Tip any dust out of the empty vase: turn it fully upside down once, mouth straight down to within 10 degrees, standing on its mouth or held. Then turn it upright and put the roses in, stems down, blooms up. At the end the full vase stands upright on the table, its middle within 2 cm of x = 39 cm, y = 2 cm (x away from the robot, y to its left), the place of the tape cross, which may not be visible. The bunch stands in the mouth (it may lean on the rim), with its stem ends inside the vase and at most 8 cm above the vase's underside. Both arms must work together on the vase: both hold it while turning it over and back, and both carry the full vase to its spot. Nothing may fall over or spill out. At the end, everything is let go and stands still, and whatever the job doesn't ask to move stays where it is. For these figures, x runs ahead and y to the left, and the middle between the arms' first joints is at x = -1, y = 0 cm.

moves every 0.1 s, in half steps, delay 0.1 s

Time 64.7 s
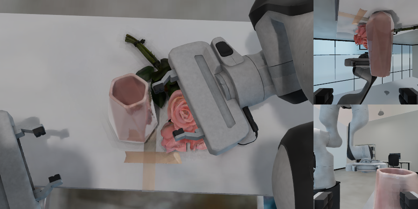C570 R505684315407500463463500593078e553588266 L460684298592500539461500592078e436571252

R498500550498494498500 L529498561500494502500
R497502556496492498500 L549504558500496504500
R498504548494492498500 L552508547498498506500
R484504541494490498500 L566510541498500506500
R472506533494490498500 L572510542498500506500
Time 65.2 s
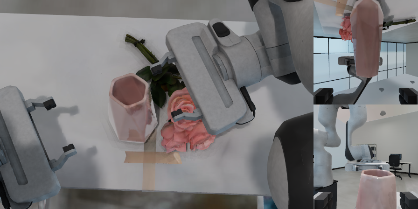C570 R504683324408500461461498592078e553592269 L467682310590498544456500590078e439571252

R471504525494490498500 L562510533498502506500
R463504510494492498500 L566512533498502506500
R462504498494494496500 L564512533498502506500
R462504492494496496500 L561512531498500506500
R470504493494498496500 L545512522496502506500
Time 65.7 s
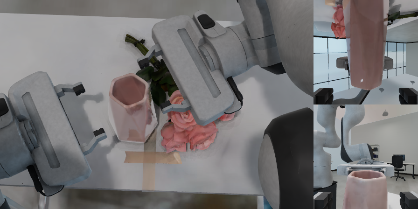C570 R499683326410498457457498590078e552595271 L478682316590497544456500590078e444571253

R472504495496500494500 L537512518496502506500
R474506495496500494500 L531512518498500506500
R474506493496502492500 L529512517498500506500
R476506493496502492500 L529512515498500506500
R478506491496502492500 L527512513498502506500
